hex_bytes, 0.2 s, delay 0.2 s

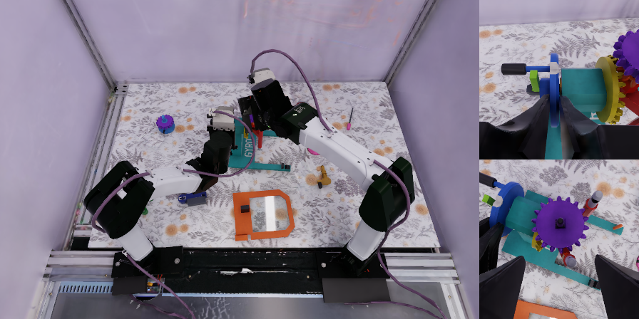R 49 722 576, -24 61 76, 95 -1 30, 75. L -54 782 590, 8 13 99, 100 0 -8, 9. Camera 965, -1 86 51, 100 1 0

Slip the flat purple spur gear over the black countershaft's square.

7FE8008058008008001DF800800800800800800FFF
